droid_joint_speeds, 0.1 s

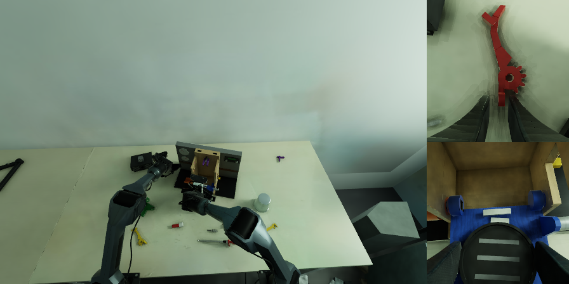R joints 54 127 -88 -44 52 98, 377 -6 61, 56 -18 -81, -31 -95 0, 71. L joints -17 137 -102 20 44 -50, 525 194 20, 38 15 -91, 35 -94 -1, 20. Camera -54 -41 936, 66 -3 -75, -3 -100 1

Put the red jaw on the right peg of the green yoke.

[0.03, -0.01, 0.01, -0.05, -0.07, 0.03, 0.69, 0.01, -0.02, 0.02, 0.00, -0.01, 0.00, 0.80]
